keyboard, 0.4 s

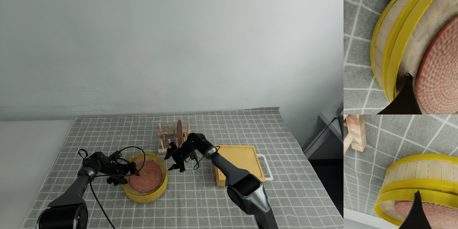R -36 794 454, -56 83 -1, 35 22 -91, 51. L -210 793 386, 42 89 14, 83 -45 33, 62. Camera 890, -2 71 70, 100 3 0

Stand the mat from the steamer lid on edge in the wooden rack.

L> d1 f1 w1
